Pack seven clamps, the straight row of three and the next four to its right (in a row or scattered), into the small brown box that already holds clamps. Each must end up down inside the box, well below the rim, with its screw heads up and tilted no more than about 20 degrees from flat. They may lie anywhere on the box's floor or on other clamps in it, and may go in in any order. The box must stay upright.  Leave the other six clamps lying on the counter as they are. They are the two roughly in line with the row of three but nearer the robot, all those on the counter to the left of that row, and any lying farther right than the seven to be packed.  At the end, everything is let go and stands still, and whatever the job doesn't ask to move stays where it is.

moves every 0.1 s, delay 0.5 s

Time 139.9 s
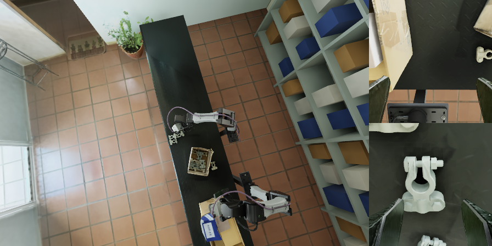C579 R503826309479597487450501587055 L551753184449585486476501597087

R494482492496500504500
R495483492496500504500
R496485493496500504500
R498489495497500502500
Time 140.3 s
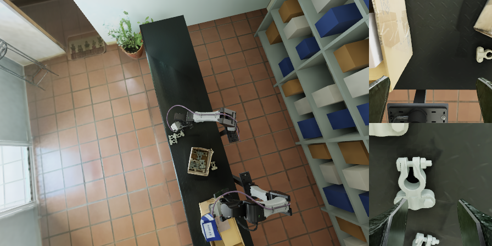C579 R502824310476596486451501587049 L551753184449585486476501597087

R500495496
R503500498
R505503499
R505503499
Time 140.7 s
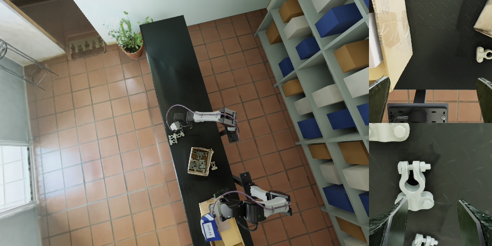C579 R500822309473595484450501587049 L551753184449585486476501597087

R504503500
R503503500
R502503500
R501503500
